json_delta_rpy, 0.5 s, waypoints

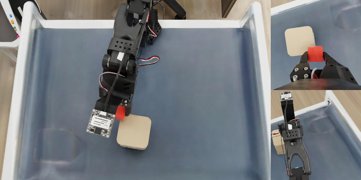R 245 -35 123, 35 -6 -93, -22 -97 -2, 27. Camera 356 18 712, -26 -3 -96, -8 100 -1

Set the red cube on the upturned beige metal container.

{"arm": {"position": {"x": 9.7, "y": 12.3, "z": 3.9}, "rotation": {"roll": 0.0, "pitch": -0.2, "yaw": 3.1}, "grip": 0.00}}
